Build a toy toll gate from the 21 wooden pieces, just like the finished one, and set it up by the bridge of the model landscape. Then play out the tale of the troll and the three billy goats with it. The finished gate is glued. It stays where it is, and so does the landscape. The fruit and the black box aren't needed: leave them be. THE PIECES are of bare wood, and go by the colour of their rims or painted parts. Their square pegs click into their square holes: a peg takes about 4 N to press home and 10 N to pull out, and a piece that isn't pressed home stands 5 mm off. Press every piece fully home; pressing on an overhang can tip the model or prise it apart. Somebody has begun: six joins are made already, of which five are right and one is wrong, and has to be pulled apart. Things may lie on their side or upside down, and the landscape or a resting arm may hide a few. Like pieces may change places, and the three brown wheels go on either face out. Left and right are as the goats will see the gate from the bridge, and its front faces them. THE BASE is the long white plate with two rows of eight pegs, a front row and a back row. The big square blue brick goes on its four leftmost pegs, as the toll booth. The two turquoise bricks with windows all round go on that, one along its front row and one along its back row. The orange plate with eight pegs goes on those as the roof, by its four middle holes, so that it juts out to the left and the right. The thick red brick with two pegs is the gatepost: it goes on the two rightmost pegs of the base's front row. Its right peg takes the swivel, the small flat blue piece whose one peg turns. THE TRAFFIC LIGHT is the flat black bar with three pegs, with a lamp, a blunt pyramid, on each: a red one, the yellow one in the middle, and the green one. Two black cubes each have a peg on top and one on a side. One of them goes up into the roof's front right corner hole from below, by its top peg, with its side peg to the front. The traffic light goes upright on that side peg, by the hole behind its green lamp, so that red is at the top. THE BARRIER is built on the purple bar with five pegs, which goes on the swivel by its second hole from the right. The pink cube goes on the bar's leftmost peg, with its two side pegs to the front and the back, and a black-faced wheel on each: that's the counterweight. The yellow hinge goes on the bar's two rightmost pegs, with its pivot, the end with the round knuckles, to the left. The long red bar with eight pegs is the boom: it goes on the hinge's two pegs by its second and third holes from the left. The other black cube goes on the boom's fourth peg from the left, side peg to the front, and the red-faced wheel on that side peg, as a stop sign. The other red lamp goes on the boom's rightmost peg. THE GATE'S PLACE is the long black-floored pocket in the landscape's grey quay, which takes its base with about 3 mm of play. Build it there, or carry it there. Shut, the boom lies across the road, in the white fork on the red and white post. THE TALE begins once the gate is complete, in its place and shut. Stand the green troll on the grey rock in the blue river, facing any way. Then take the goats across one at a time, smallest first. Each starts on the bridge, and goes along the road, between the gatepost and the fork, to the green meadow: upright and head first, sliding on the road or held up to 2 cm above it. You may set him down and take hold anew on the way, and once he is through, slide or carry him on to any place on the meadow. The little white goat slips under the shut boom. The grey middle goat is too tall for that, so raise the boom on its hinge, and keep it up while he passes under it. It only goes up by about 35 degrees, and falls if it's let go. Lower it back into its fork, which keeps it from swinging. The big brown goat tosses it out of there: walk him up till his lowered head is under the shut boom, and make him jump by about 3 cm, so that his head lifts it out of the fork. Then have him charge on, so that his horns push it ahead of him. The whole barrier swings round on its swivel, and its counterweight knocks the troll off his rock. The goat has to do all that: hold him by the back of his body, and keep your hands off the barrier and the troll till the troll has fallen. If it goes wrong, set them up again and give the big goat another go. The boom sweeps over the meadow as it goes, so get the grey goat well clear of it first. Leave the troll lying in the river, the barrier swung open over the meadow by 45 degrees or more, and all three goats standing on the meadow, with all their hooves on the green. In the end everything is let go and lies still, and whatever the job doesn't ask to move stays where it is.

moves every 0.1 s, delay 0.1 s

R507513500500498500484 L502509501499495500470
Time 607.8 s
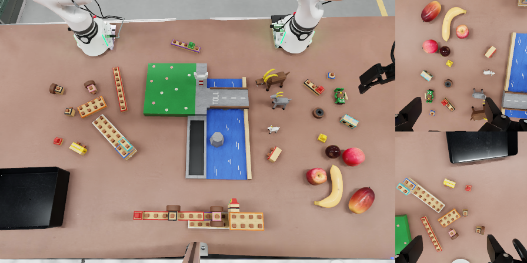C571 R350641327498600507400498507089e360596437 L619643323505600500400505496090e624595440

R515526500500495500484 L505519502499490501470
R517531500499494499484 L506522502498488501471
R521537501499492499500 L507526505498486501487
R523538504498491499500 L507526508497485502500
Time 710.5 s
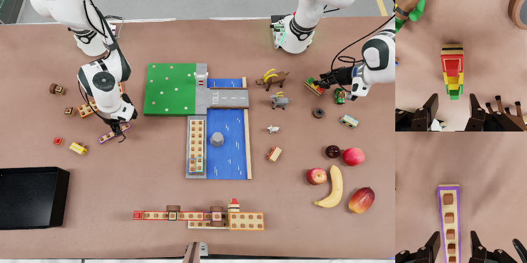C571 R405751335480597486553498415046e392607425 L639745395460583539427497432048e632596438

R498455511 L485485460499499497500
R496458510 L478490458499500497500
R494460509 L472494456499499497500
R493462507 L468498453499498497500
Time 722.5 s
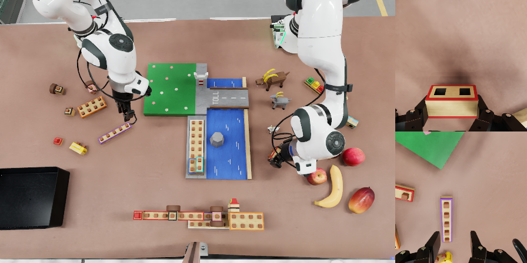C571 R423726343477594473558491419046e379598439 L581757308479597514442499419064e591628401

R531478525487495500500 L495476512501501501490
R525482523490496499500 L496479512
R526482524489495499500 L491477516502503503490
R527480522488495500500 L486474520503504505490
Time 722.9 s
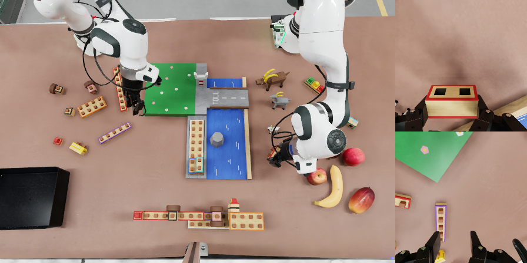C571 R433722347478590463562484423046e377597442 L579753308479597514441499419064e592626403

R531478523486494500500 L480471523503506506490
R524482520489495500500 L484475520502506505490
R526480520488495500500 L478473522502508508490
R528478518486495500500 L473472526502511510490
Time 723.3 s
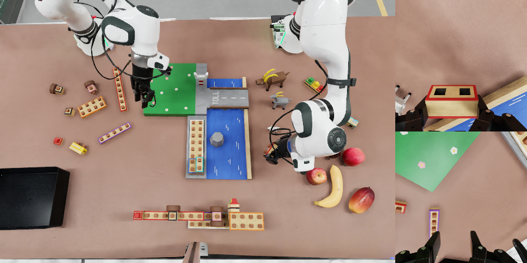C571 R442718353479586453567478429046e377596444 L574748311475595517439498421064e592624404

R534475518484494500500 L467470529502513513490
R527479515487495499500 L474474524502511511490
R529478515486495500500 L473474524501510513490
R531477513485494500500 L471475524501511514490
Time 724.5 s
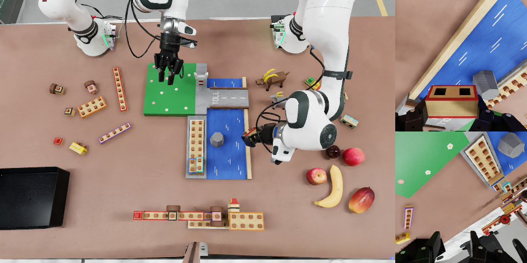C571 R469703368483564425578462450046e384597450 L549734325458585531422483440064e595618408

R544480510484494501500 L464473520499509520490
R537484508486495500500 L472476517499507517490
R540484508486495500500 L472475517499507517490
R542483506486495500500 L470474518499508518490
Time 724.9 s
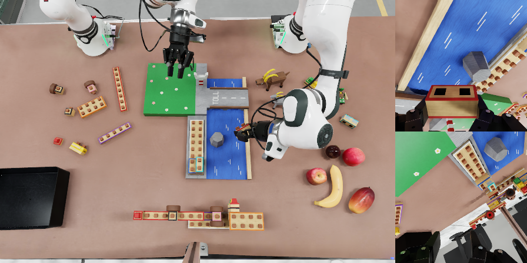C571 R478699372485556418581460457046e390599452 L541730329451580535420474446064e596618409

R547480506484495500500 L465471520499509520490
R539484504487496499500 L473475516499507517490
R536489495487496499500 L470474516498507518490
R534493484487495499500 L466471517498507521490
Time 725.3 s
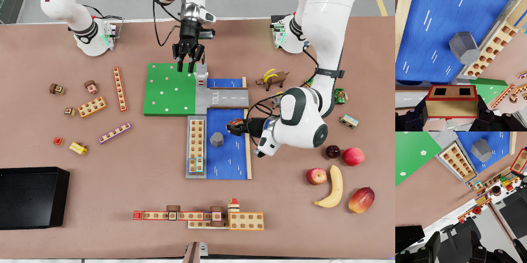C571 R488695374486547413583458464046e397602453 L533726333445573539420465452064e596617409

R531494479487495499500 L465470517498507521490
R522499473489496499500 L462469519497507522490
R514503468491497498500 L460467519497508522490
R508504467493497498500 L462468519497507522490
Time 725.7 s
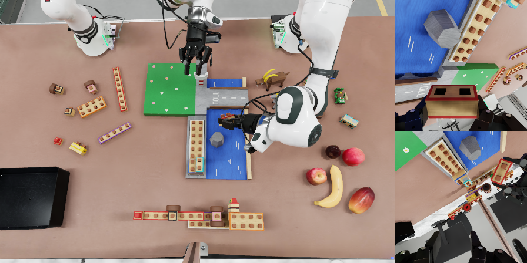C571 R494695369487539409585457470046e404605453 L522720339436563543423450460064e597617409

R507502475495497497500 L461467519496507522490
R509500485496496497500 L460466519496506522490
R511498493497496496500 L460466519496506522490
R512498497497496496500 L461466519496505521490
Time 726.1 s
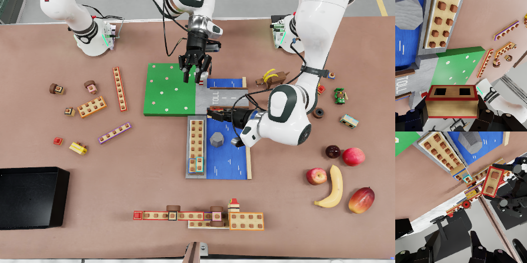C571 R493697363486537408585458469046e406607452 L512715344431555547429439466064e596617409

R511498497497496496500 L464468517496504520490
R511498498497496496500 L469470514496503518490
R509499498498496497500 L475473512497502516490
R505500498499497498500 L479475509497501514490
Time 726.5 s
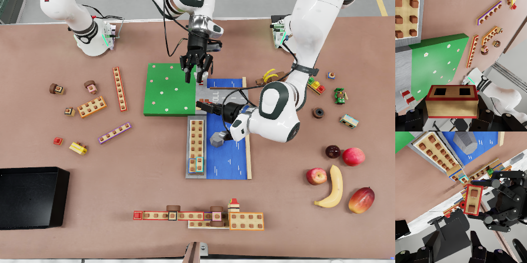C571 R495696363488536407585455472046e406607452 L501709349426546549436429471064e595617410

L483477507498501512490
L485479506498500511490
R498500502 L487480505498500510490
R498500503 L488482504498500509490
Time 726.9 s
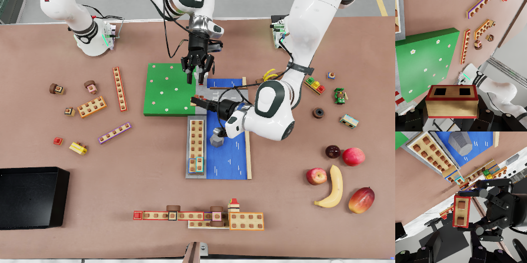C571 R497696362491536407585454474046e406607452 L497707351424542550440425473064e594617410

R498500502 L489482504498499509490
R497500501 L489482504498499509490
R497499500 L489483504498499509490
R498499500 L491484503498499508490
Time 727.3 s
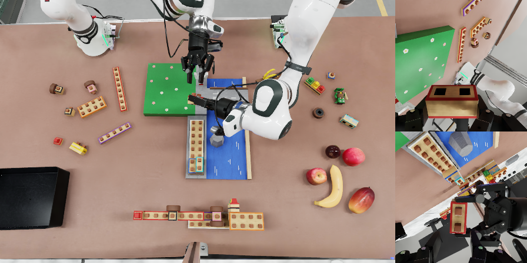C571 R497696363491535407585454474046e406607452 L494705352424540551442423474064e594617410

R498498500 L493486502498499507490
R499498501 L495487501498499507490
R499498501 L496487500498499507490
R499498501 L496487500499499506490
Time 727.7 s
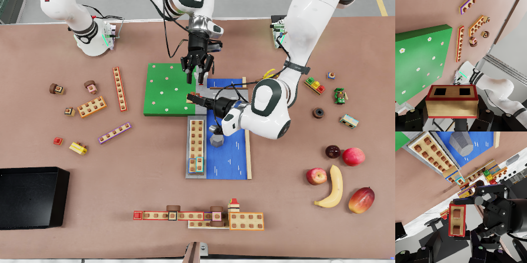C571 R496696363491535407585454474046e406607452 L493705353423539551443422474064e594617410

R499498501 L496487500499499506490
R499498501 L498489501499499505490
L500492502499499504490
L501495502
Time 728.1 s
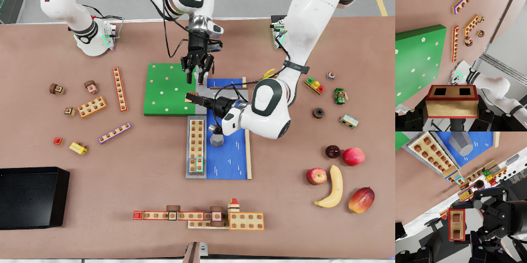C571 R496696363491535407585454474046e406607452 L492702352421536550447419475064e594617410

L502498503
L503500503
L502501502
hold
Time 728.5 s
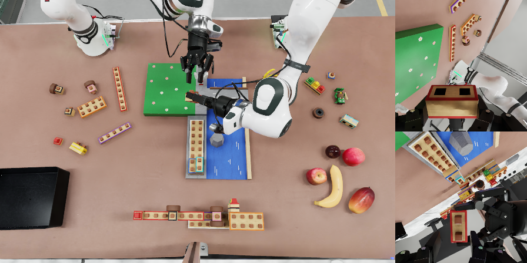C571 R496696363491536407585454474046e406607452 L492701353421535550448418475064e595616411

hold
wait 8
R500503492499501500500
R500505484
R500507477498501501500
